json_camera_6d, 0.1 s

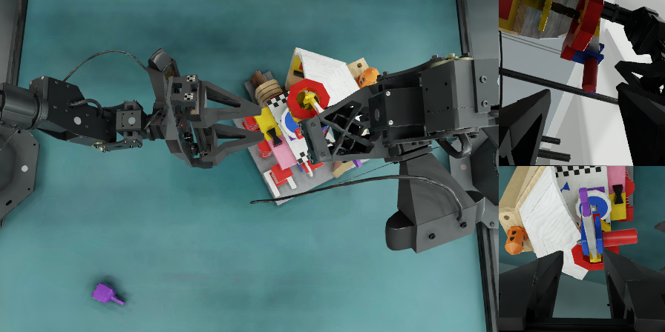R 121 -45 511, -8 3 100, -95 30 -9, 30. L 1 -58 591, 100 -4 -7, -8 -55 -83, 49. Camera 784, 3 -21 -98
{"right": {"position": [0.121, -0.045, 0.511], "rotation": [0.300, 0.954, -0.001, -0.950, 0.299, -0.088], "gripper": 0.030}, "left": {"position": [0.001, -0.058, 0.591], "rotation": [0.005, -0.833, 0.553, -0.079, -0.551, -0.831], "gripper": 0.049}}

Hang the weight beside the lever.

{"right": {"position": [0.140, -0.063, 0.484], "rotation": [0.034, 0.998, -0.059, -0.976, 0.020, -0.218], "gripper": 0.030}, "left": {"position": [-0.051, -0.009, 0.599], "rotation": [0.005, -0.917, 0.400, 0.164, -0.394, -0.904], "gripper": 0.050}}
